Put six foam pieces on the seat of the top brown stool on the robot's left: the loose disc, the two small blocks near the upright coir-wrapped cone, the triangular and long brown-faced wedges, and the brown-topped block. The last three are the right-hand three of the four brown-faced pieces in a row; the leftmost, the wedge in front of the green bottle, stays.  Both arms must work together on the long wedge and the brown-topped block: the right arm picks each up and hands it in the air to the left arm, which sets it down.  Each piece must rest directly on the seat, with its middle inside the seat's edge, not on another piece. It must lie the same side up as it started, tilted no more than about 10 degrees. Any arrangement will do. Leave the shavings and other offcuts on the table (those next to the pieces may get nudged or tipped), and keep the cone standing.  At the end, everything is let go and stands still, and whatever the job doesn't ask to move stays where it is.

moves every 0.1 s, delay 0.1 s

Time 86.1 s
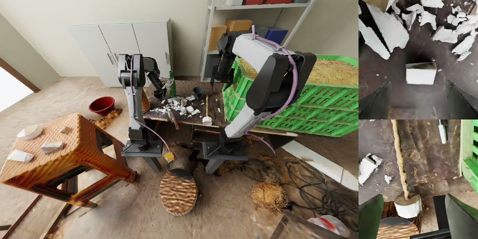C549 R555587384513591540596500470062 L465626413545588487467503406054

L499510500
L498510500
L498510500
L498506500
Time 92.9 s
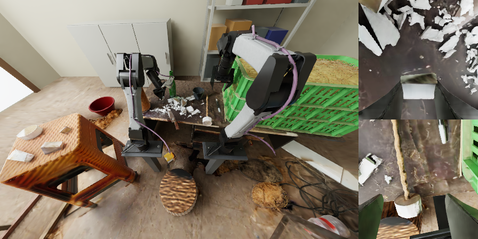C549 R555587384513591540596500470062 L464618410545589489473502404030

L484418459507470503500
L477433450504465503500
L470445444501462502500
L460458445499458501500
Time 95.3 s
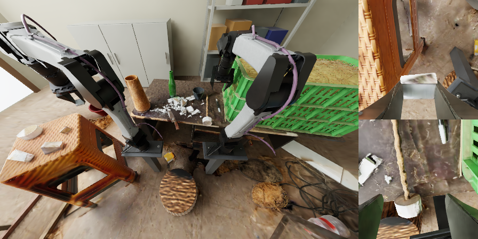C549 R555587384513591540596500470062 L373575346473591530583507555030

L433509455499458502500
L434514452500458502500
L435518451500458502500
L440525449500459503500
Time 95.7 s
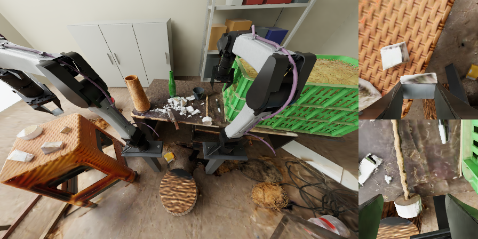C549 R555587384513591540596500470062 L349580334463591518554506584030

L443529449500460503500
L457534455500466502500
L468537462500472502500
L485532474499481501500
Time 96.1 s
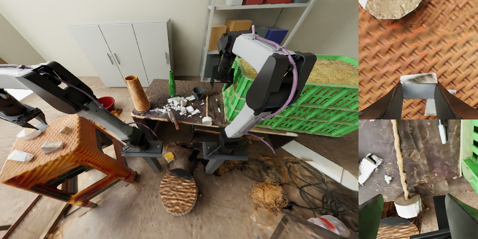C549 R555587384513591540596500470062 L330592321456589506522504598030

L500532483498488498500
L505528488497492497500
L507521489497494498500
L506512489497495499500
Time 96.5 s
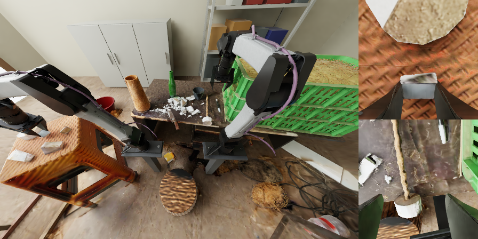C549 R555587384513591540596500470062 L327601318455589503512503599030

L506506489497495499500
L506504489497496499500
L506504489497496499500
L506504490497496499500
L506504489497496499500
L506504489497496499500
L506504489497496499500
L506504489497496499500
L506504489497496499500
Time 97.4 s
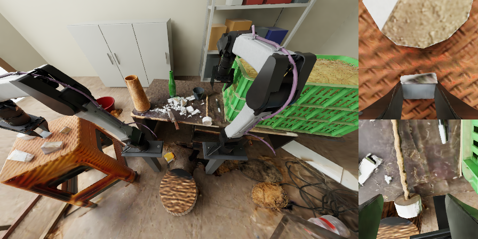C549 R555587384513591540596500470062 L327602318454589503512503599030

L506504490497496498500
L506504490497496498500
L506504491497497498500
L506504491497497498500
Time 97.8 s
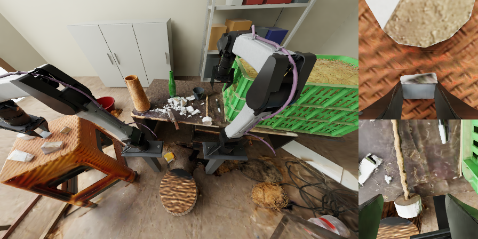C549 R555587384513591540596500470062 L327602318454589502511503599030

L505504492497497498500
L505504492498498497500
L505504492498498498500
L505504492498498498523
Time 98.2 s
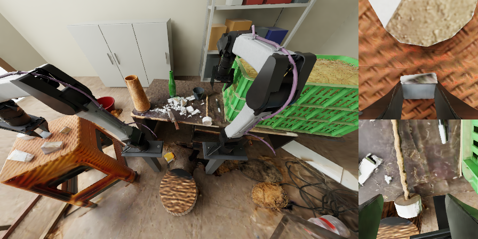C549 R555587384513591540596500470062 L327602317454589501510504599030

L505504492498498498523
L503501494498499498514
L503501500
L502501501
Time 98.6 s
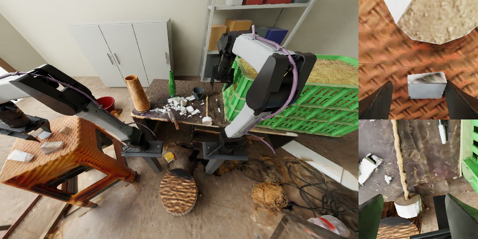C549 R555587384513591540596500470062 L328602315454589500508504600052

L502501500
L500487500499500500500
L498473501499500501500
L494463501499500503500
L487458502500501506500
L492461505500501505500
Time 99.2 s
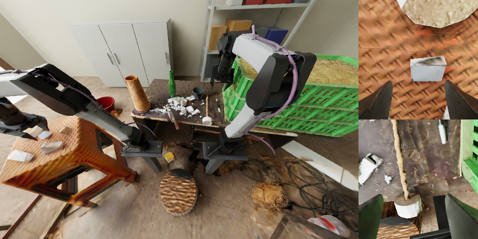C549 R555587384513591540596500470062 L330596315457590498507505600052

L497464508500502503500
L511460519499504502500
L523455530498507502500
L538455544498511502500
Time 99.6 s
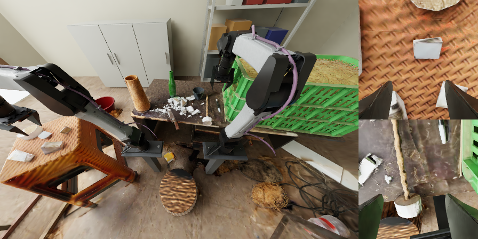C549 R555587384513591540596500470062 L332587315458591498507506600052

L548450553498513504500
L557451555498514506500
L564462554498514505500
L569479550498514503500
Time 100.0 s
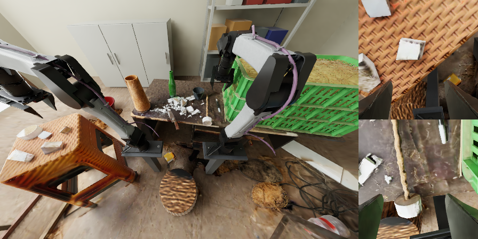C549 R555587384513591540596500470062 L350576333461592501524509597052

L571489548499514501500
L573494544499515501500
L574496541500515502500
L576499537502516502500
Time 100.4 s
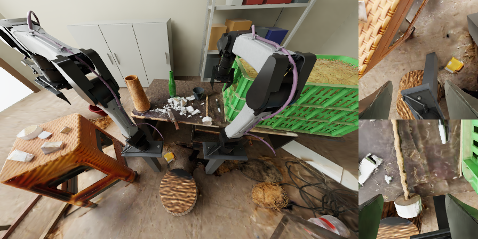C549 R555587384513591540596500470062 L374574349462592506543512590052

L577500535503516502500
L577501534504517501500
L577501533505517500500
L577502532506517499500
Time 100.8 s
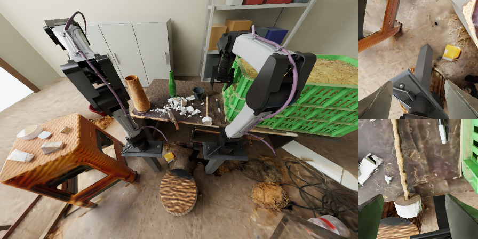C549 R555587384513591540596500470062 L400575362465592516563511577052

L577502532507517499500
L576504533507517499500
L575505535508517498500
L574507537508515499500
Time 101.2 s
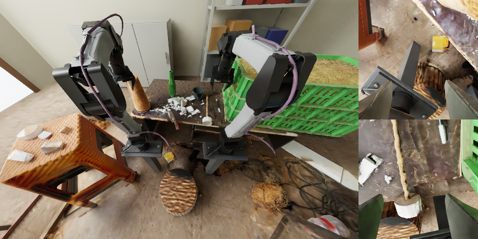C549 R555587384513591540596500470062 L427578373472592529582507557052

L574510537507515499500
L573516537506513500500
L573519535505513500500
L572523534505512501500
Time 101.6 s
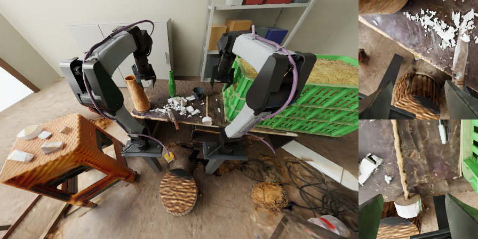C549 R555587384513591540596500470063 L453582386481589541592502538052

L571525533506512501500
L570529531506511501500
L569532529506511502500
L568539526506510503500
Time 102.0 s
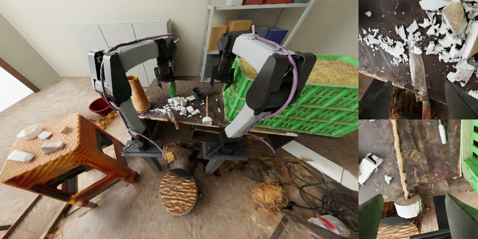C549 R555587384513591540596500470063 L477591398489586550597499523052

L567543524506510503500
L556547516505508503500
L546550511504507503500
L527545504502504503500
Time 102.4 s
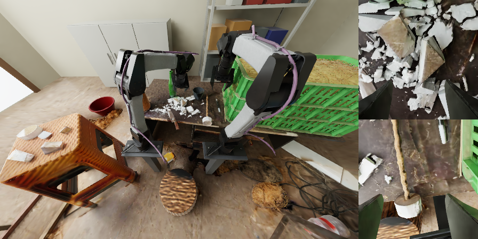C549 R555587384513591540596500470063 L499606406495582557599498512052

L514538500501502503500
L505522498
L505509499
L506502500
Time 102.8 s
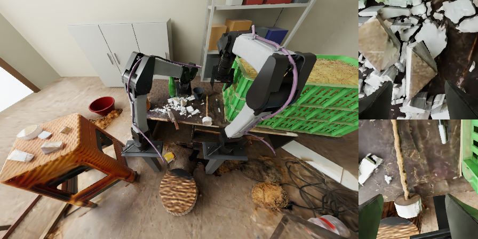C549 R555587384513591540596500470063 L503617407494582558600500510052

L507501500
L507501500
L507501500
L507501500
L507501500
L506501500
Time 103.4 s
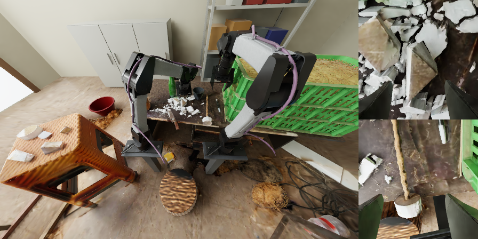C549 R555587384513591540596500470063 L503618407494581558600501510052

L504501500
L503499501
L502498501
L502498501
L502498501
L502498501
L502498501
L502498501
L502498501
L502498501
L501498502
L501498502
L501498502
L501498502
L501498502
L501498502
L501504502500503500500
L502511503500505500500
